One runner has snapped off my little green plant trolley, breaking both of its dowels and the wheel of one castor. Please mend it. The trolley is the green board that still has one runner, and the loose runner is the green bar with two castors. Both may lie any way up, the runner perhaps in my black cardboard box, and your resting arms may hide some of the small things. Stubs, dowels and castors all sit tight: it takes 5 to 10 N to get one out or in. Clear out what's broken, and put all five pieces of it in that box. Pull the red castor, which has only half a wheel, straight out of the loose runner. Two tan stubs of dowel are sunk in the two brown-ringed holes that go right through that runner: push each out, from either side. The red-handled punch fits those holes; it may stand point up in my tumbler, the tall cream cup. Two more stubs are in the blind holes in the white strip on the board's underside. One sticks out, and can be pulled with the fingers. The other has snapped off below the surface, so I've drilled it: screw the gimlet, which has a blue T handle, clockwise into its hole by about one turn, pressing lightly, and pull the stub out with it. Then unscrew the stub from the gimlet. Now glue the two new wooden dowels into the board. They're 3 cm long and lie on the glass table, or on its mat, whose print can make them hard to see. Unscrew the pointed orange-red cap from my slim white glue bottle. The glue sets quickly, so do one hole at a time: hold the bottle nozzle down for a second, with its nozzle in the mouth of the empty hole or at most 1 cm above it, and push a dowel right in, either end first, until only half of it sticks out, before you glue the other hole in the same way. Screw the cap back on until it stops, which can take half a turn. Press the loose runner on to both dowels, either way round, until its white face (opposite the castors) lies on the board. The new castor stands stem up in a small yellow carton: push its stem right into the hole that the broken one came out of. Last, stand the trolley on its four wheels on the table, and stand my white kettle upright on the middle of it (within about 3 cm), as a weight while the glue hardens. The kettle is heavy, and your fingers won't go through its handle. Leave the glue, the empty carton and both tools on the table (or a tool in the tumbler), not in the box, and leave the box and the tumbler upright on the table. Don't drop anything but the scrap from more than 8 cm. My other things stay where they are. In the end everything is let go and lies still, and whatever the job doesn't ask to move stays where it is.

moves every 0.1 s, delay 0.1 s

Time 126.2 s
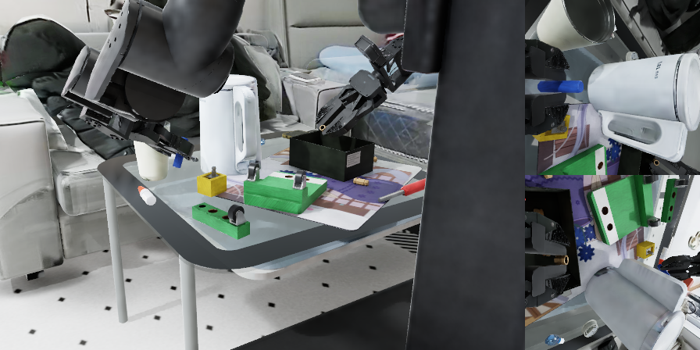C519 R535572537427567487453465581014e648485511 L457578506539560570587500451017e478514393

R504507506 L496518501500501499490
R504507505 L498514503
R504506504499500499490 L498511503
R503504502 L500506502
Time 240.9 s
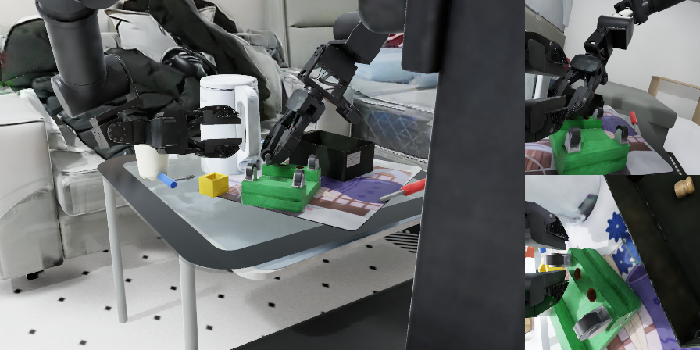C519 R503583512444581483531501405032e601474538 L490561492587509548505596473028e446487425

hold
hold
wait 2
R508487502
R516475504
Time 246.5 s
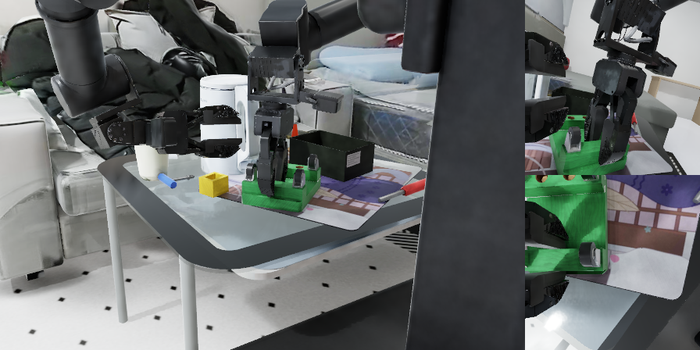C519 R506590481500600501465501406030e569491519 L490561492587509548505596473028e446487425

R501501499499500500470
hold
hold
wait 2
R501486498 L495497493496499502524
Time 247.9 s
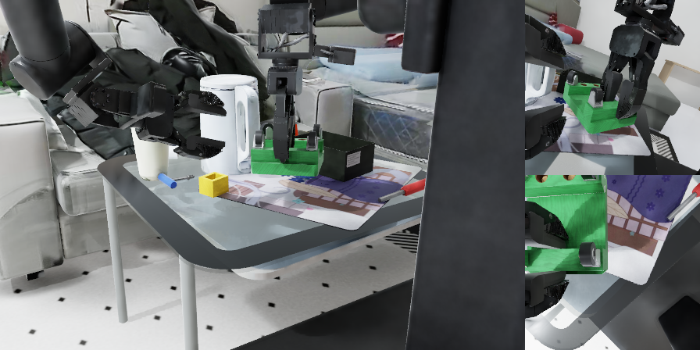C519 R512568473501599489483489402030e572484527 L484557482583527549498589454051e437477408

R504470488493488504490 L497499497498499501500
R505467487492485505490 L497499496
R501476493495491504490 L498499497
R499481498495491505490 L499499497499499501500
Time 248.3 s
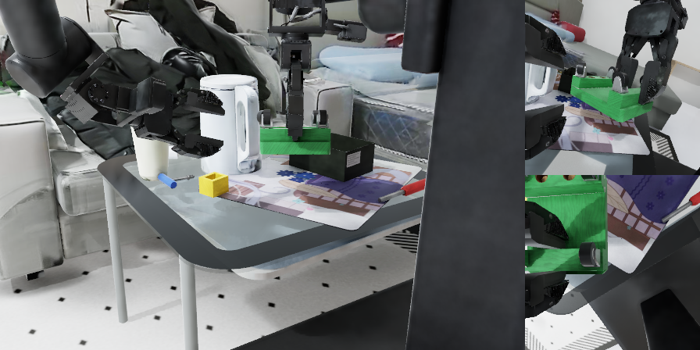C519 R515558468500598478501478402030e573481529 L483557481582529549498588452051e436476407

R501480497492486506490 L498499496498499501500
R497480501491484507490 L497499495498499501500
R493485506491484507490 L497499495498499501500
R490493512492485508490 L497499495497499501500
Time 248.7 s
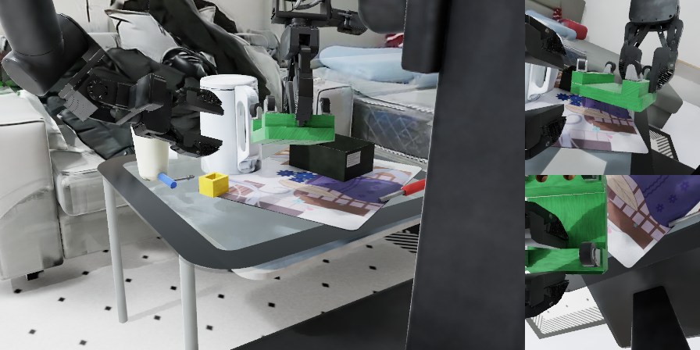C519 R516551468499594466526467409030e574480530 L483556480581531549497587450051e436475404

R488497512491486509490e504511495 L497499496497499501500
R487500513490488508490e508499504 L498498496
R488499515491488508490 L498499496499500501500
R489499517493488507490 L498500496
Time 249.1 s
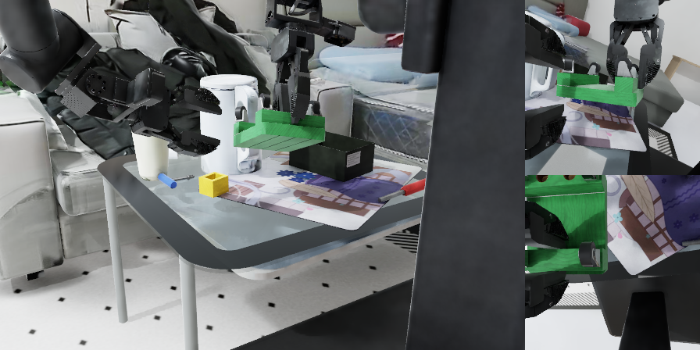C519 R513553471497590456540461417030e575481529 L482556479581533549497585448051e436473403

R493498512496491506490e505472517 L499499498
R496499510497492505490e504472515 L499500498499499501500
R496501511498494504490 L499500498
R496502510499496503490 L498500497
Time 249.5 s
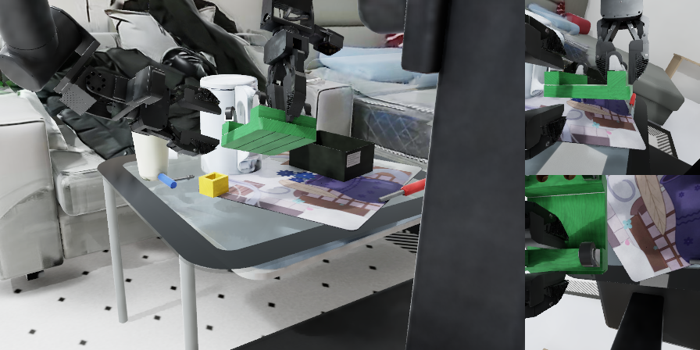C519 R510553475497586449553458426030e577473535 L482556478580534549496585447051e435473402

R495501508498496503490 L499500498
R495501508498496504490 L499500498499500500500
R494501510498496504490 L499500498
R496500507498497502490 L499500498
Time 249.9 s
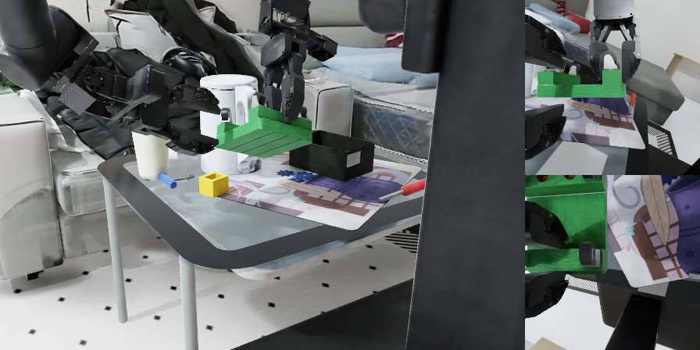C519 R509554477497584446560458432030e578471536 L482555477580535549496584447051e435472401

R496499504
R497499503
R496498502
R496497502
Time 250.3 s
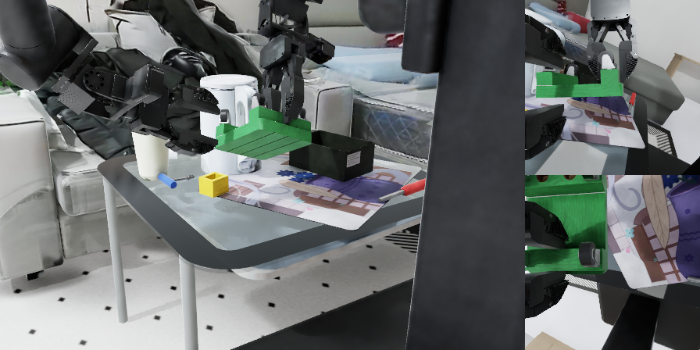C519 R509555478498583445560457433030e579470536 L481556477580535549496584446051e435472401

R496497502
R497497501
R498498501
hold
hold
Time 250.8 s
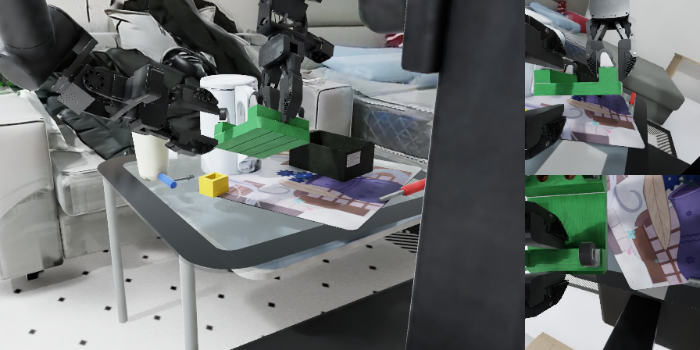C519 R508554478497583445561458433030e579470536 L481556477580535549496584446051e435472401

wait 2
L509505505500499500500
L516508509
L519508507
L516507506500500499500
L513506506
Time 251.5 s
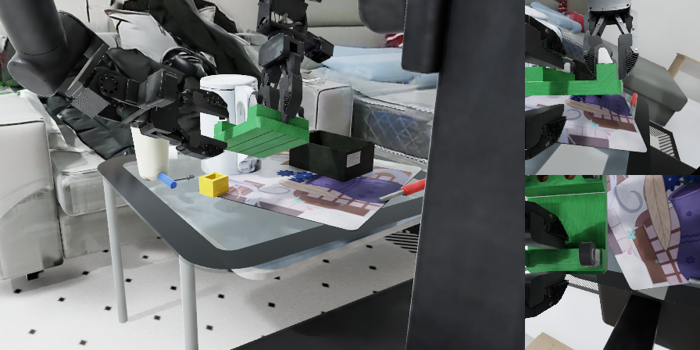C519 R508554478497583445561458433030e579470536 L486558480579535550497584446051e436474402

L512505505500499499500
L510504504
L509504502
L508503503
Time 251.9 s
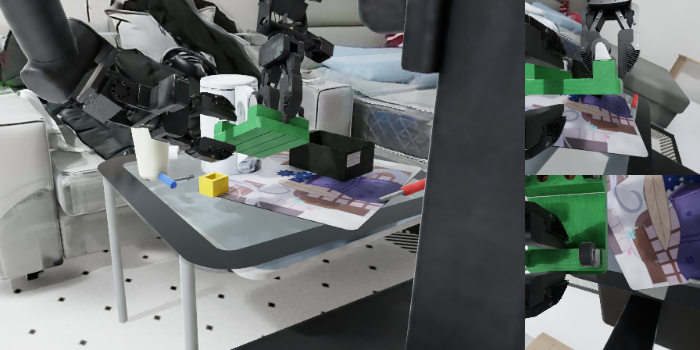C519 R508554478497583445561458433030e579470536 L489560482579534551498584446051e436475402

L508503504
L508503504
L507502503
L505502501
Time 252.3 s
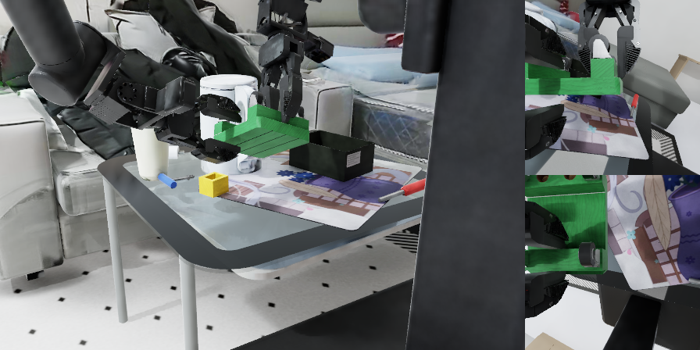C519 R508554478497584445561458433030e579470536 L492561483579534551498584446051e437476403

L503501501
L502501500500500499460
L502500501500500499460
L502500500500500500460
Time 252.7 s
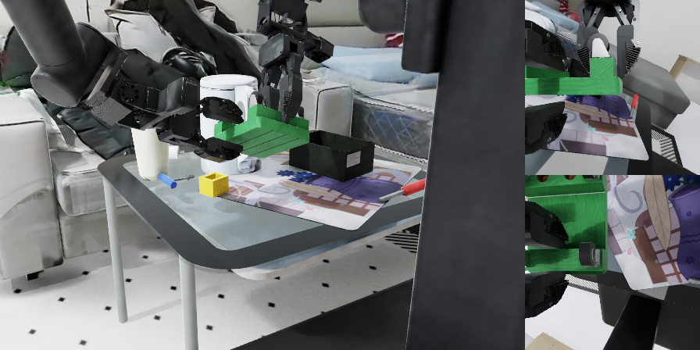C519 R508554478497584445561458433030e579470536 L492561483579534551498584446035e437477403

L502500500500501500475
L501500500500500500478
L501500500500500500478
L501500500500500500478
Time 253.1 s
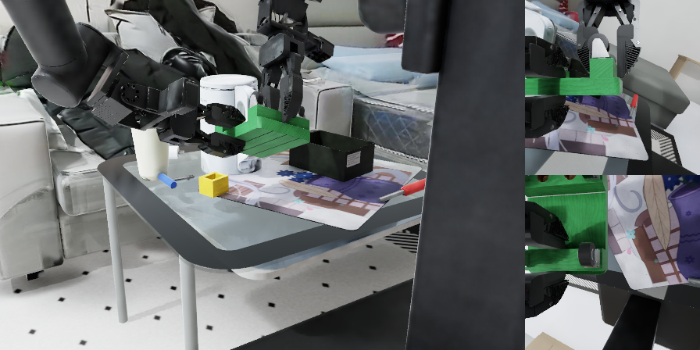C519 R509554478497583445561458433030e579470536 L492561483579534551498584446022e437477404

hold
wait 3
R499500499500501501520
R499500499500501501520
R500500500500500500518
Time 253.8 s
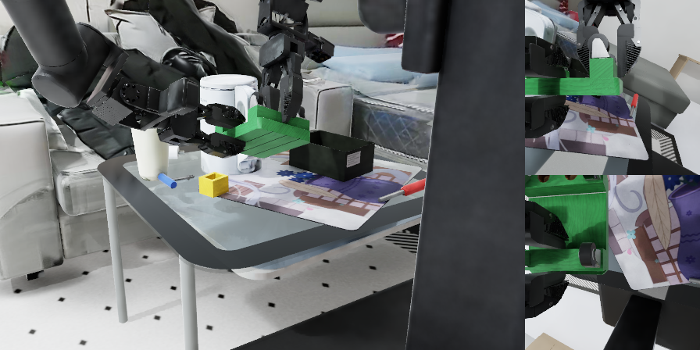C519 R508554478496583445561458432036e579470537 L493562483579535551498584446022e437477404

R504503500501500499508 L499497503
R503503500 L499497503
R502502499 L499497503
R502501499 L499498502
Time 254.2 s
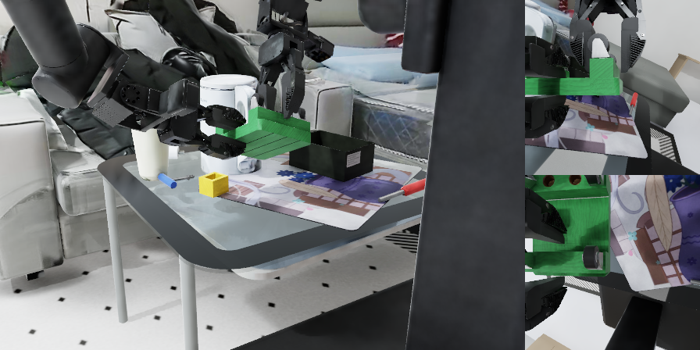C519 R508554478495584446561459432048e579470537 L493562483579535551498584446022e437477403

L500498502
R502488508 L497498498496498497490
R502476517 L495498494493496494490
R499468523 L494500491491495493490
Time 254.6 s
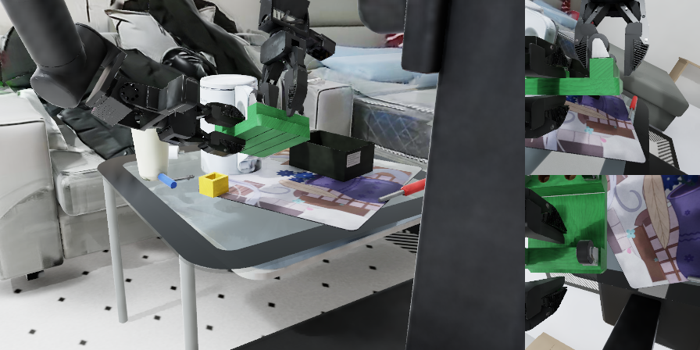C519 R509551480496584445560458432048e580468537 L492560483579533552502583444022e437477403

R498477516 L496502492493497496490
R500478512503505498509 L494501490492495494490
R502475512505510494509 L492499487488493491490
R499478509508513494507 L490500483485492489490
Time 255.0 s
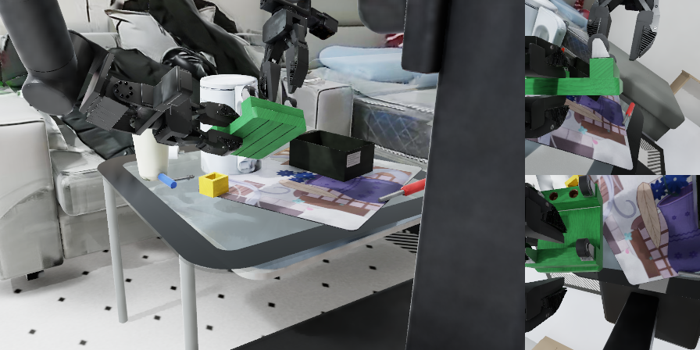C519 R511540487497586448553458426054e581463539 L490559480578531554517573434022e437477402

R497487503508515494500 L490499483486493489490
R499491497507516494500e490497498 L490499483486493489490
R498492499507517495500e493479503 L490500483486493489490
R498494506510519494500 L491500483486493488490
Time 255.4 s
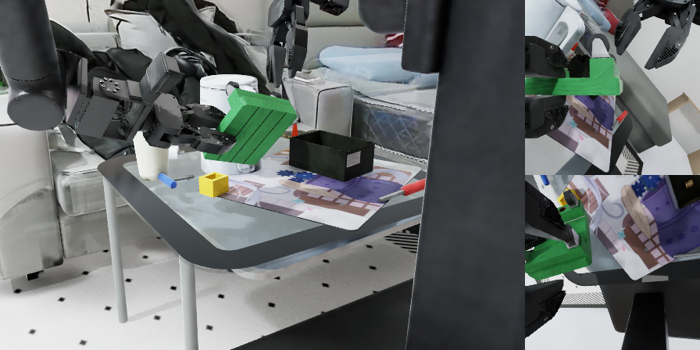C519 R511536485494590457535461415057e578463538 L486557476577528557534558425022e437477400

R501496507510519494500 L491500482485493488490
R502498508510518495500 L492499482485494488490
R503497506509517495500e503476504 L491498482486494488490
R501498507508517496500 L492497483487494487490e502500487
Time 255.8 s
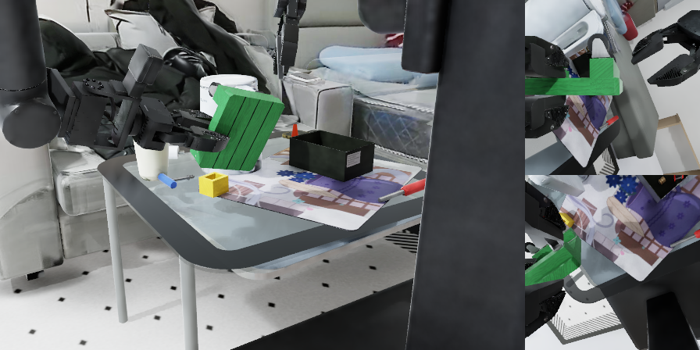C519 R510534486491595470508471405057e578453540 L482556471576526559550535421022e438477398

R499498509509517497500 L492498482487494487490e502499485
R498499510508517497500 L494498483487494487490
R497499510508517498500 L495498484486494487490
R495501514508518499500 L497500484486495487490
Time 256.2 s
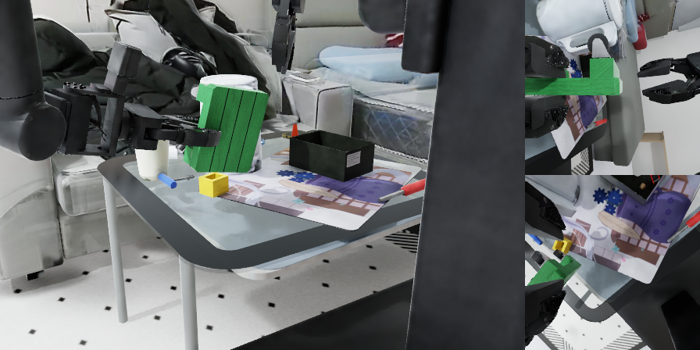C519 R509533490490598484482483403057e579448541 L479555466575522563562510422022e438476394

R494501513507517499500 L497500486487495486490
R493502516507518500500 L499501487487496486490
R491503518507518500500 L501502487487496486490
R491505519506518501500 L503502488487496486490
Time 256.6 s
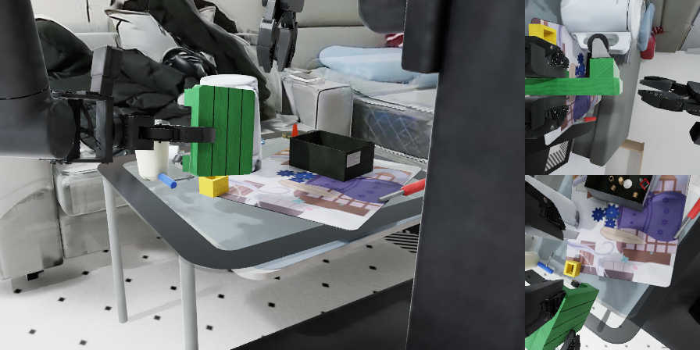C519 R506533496488599498457493410057e581448541 L477555462574519565568483428022e438474390

R489505520506518502500e500513499 L504503490488496486490
R492505516505514501500e500513499 L506504490488497486490
R492503512503510501500 L507505491487497485490e502500492
R492502511503509502500 L509506491487497485490e503502492
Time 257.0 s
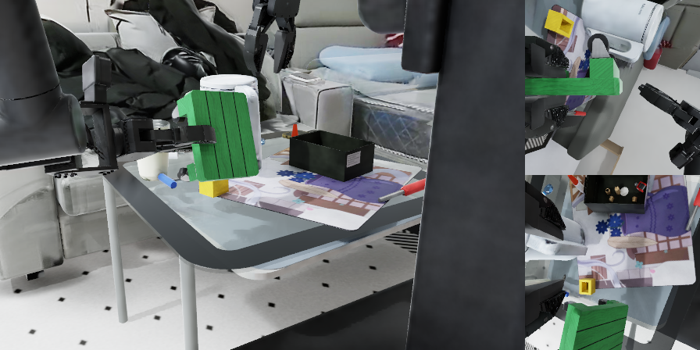C519 R502535504487599509438499422057e581452541 L478557460572516567566457439022e438474389

R492502512504509502500 L509506493488496485490
R493502510503509502500 L511506494488497485490
R493503510503508502500 L512507494489498485490
R493503511503508502500 L513506495489498484490
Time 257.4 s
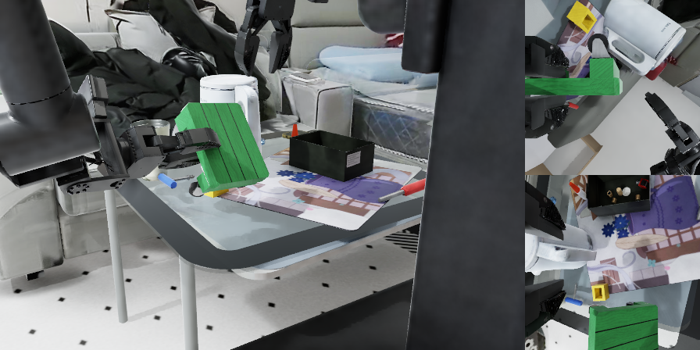C519 R499536509485598516428500431057e580454541 L480560459570513570559434453022e439475387

R493503511503509502500 L513508494488498484490
R495503508503507501500 L513507494489499484490
R498503504502504500500 L514507494489499483490
R498502503501503501500 L513507494489499484490
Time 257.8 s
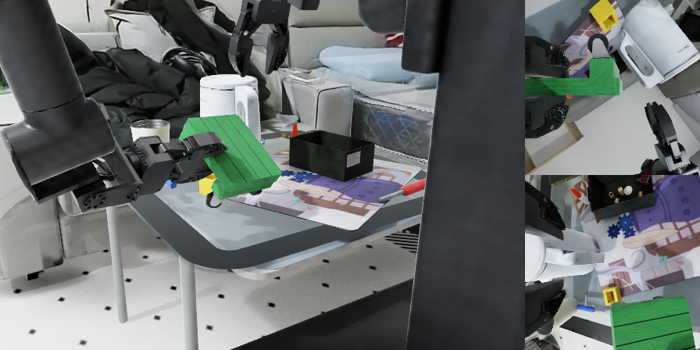C519 R496537513485597521421501439057e579456540 L483564458569509572544416468022e439477390

R497501505501503501500 L512507493489499484490
R498501504501503501500 L512507494489499483490
R498501505501503501500 L512507494489499483490
R498502504501503500500 L512506494489500483490e506511503
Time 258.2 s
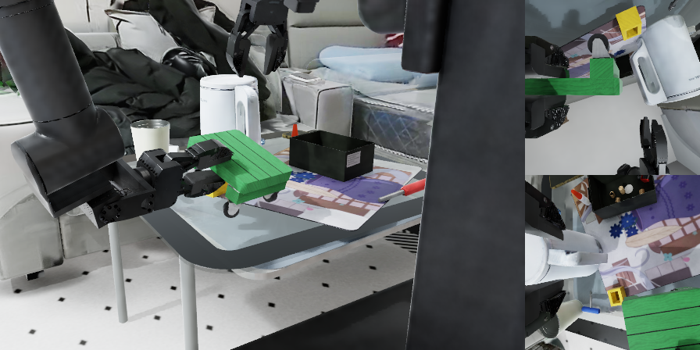C519 R495537514484596523418500442057e579456540 L487568458568505573525404484022e441481393

R498501504501503500500 L511507494489500483490e507512503
R498501503501503501500 L508509496492499487490
R498501503 L507511497496500492490
R499501501501501500500 L505510496497500494490
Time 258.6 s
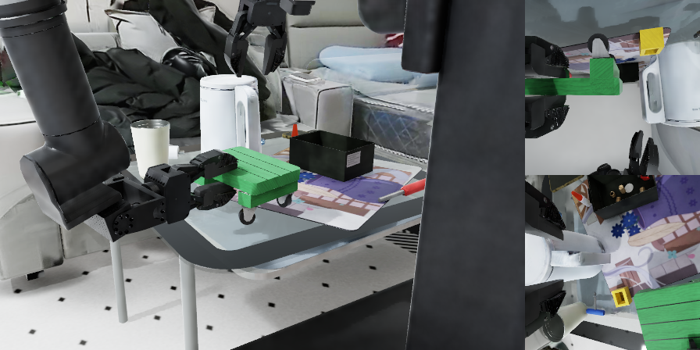C519 R494538516484596524416500446057e579457540 L489572457567502574507400497022e443486395

R499501501 L505507496498500494490
L504503496499501496490
R499501502501501500500 L503503497
R499501502501502501500 L502504497
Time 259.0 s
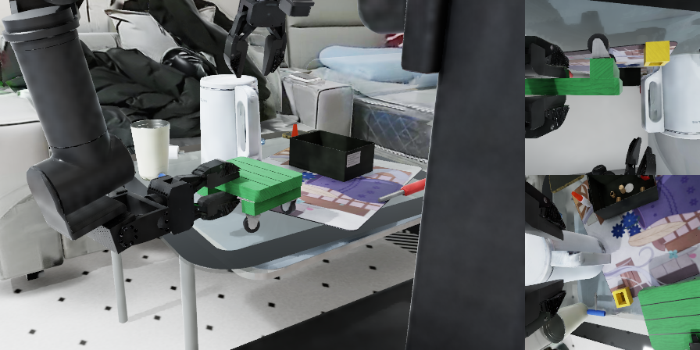C519 R494538516484595525416500446057e578457540 L490576457567502574502400500022e446490398

R499501502 L503504497
R499501501500501500500 L503504497
L502502497
L502500497
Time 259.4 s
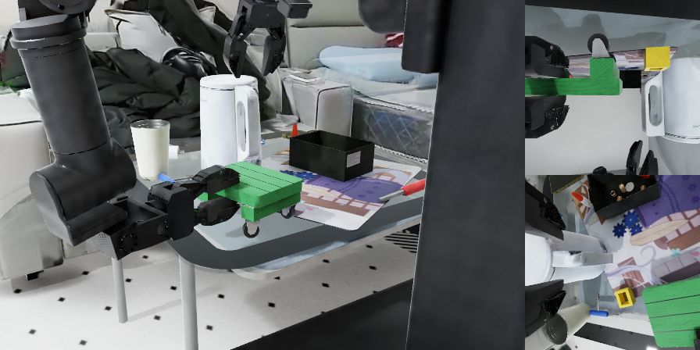C519 R494538517484595526415500448057e578458540 L491578457567501574502400500022e447492399

L501499497
L501499497
L502499497
L502499497
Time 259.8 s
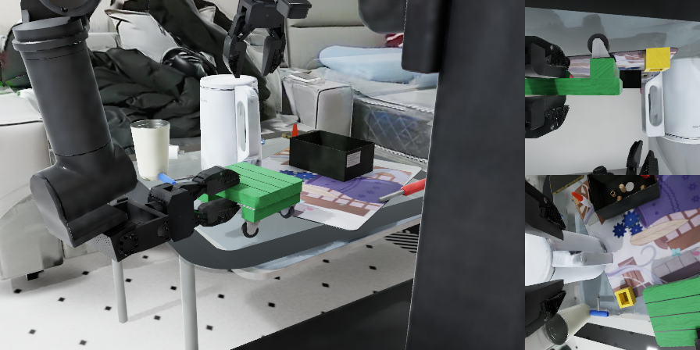C519 R494538517484595526415500448057e578458540 L491578457567501574501400500022e448493399

L501499498
hold
hold
hold
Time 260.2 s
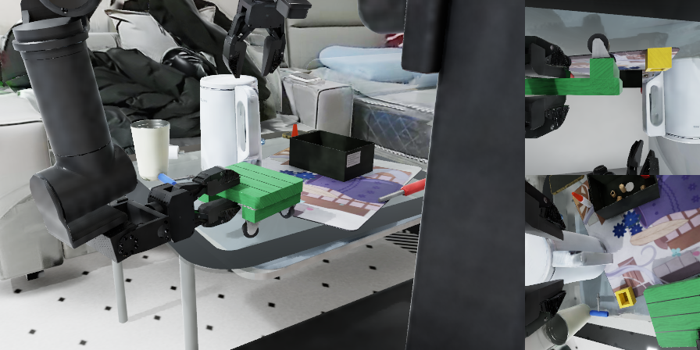C519 R494538517484595526415500448057e578458539 L491578456568501574501400500022e448493399

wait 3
R499514505 L500500500500500499520
R497528510 L500500500500500499520
R499537512 L500500500500499500518
R498536512 L499502500499499501508
R498533511 L499502499
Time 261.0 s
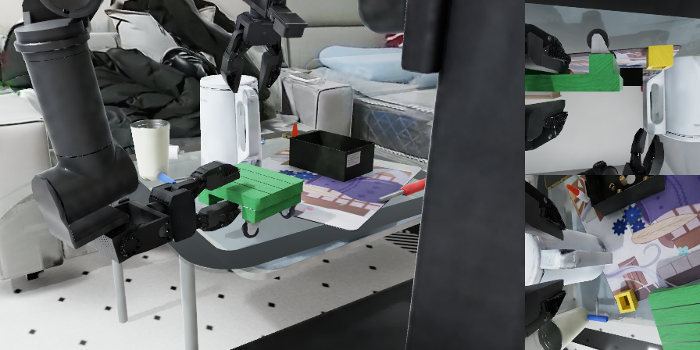C519 R492548521483595526415499448057e577461538 L491578456568499574500400499040e448493400

R499531510
R499523507 L491500492
R500516505e500512496 L485500486
R499510503e501510497 L484502483
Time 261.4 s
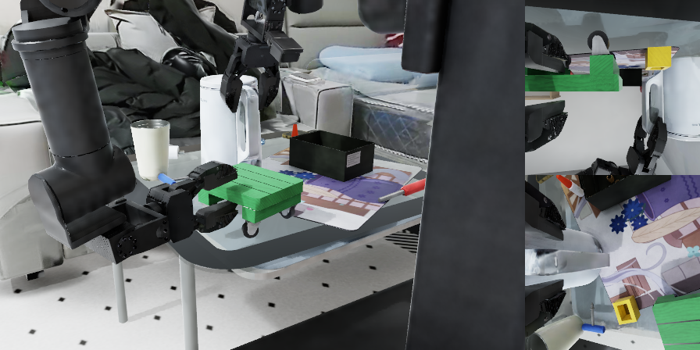C519 R491559524484595526414500448057e576466537 L489578455567500574500400500041e448493399

R500506501 L493502489
L495501491
L494500491
L493501490
